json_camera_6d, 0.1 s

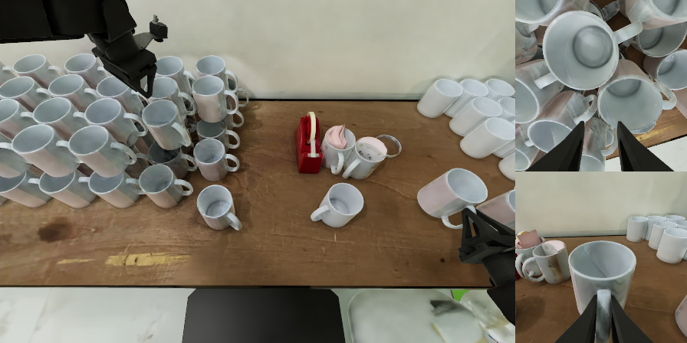R 440 89 471, 3 -75 66, 100 5 1, 13. L -257 -182 508, -6 46 89, 83 52 -21, 32. Base. Camera 593, 0 -50 -87
{"right": {"position": [0.440, 0.089, 0.471], "rotation": [0.045, -0.658, -0.751, 0.999, 0.052, 0.015], "gripper": 0.013}, "left": {"position": [-0.257, -0.182, 0.508], "rotation": [0.555, -0.722, 0.413, 0.829, 0.517, -0.212], "gripper": 0.032}, "base": [0.000, 0.000, 0.000]}

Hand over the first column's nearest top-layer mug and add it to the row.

{"right": {"position": [0.462, 0.097, 0.482], "rotation": [0.023, -0.666, -0.746, 0.999, 0.049, -0.014], "gripper": 0.000}, "left": {"position": [-0.257, -0.182, 0.508], "rotation": [0.555, -0.721, 0.414, 0.829, 0.517, -0.212], "gripper": 0.033}, "base": [0.000, 0.000, 0.000]}
